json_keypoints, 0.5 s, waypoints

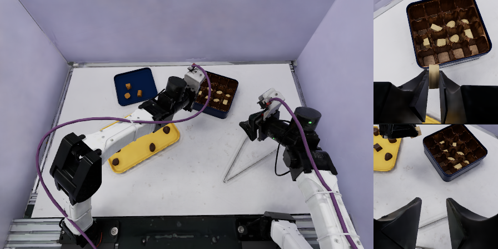R 325 -238 209, 74 54 -39, 59 -81 0, 39. L 465 -66 143, 72 -51 -48, -60 -80 -5, 14. Camera 25 -43 803, 44 1 -90, -1 -100 -1
{"right": {"points": [236.2, -303.3, 255.8, 308.0, -214.5, 208.9, 342.6, -261.7, 208.9]}, "left": {"points": [379.6, -4.4, 200.8, 455.3, -79.0, 142.6, 475.5, -52.1, 144.2]}}

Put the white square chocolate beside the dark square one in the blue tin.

{"right": {"points": [237.8, -303.7, 257.3, 308.8, -214.6, 209.8, 343.8, -261.6, 209.8]}, "left": {"points": [412.2, -80.9, 187.5, 496.1, -130.7, 116.3, 506.7, -105.7, 116.5]}}
